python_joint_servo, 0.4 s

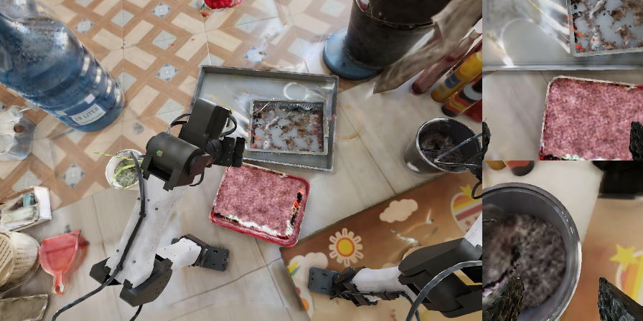R joints -40 102 88 -37 -8 5, 384 -521 192, 57 -30 -77, -63 -76 -17, 53. L joints -17 79 100 -85 -7 -16, 277 167 308, 47 -2 -88, -1 -100 2, 94. Camera 51 19 891, 32 14 -94, 19 -98 -9
right.servo_j([-0.699, 1.787, 1.540, -0.638, -0.144, 0.094])
right.gripper.move(0.053)
left.servo_j([-0.300, 1.371, 1.749, -1.475, -0.117, -0.278])
left.gripper.move(0.094)

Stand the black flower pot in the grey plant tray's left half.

right.servo_j([-0.716, 1.843, 1.598, -0.566, -0.117, 0.151])
right.gripper.move(0.052)
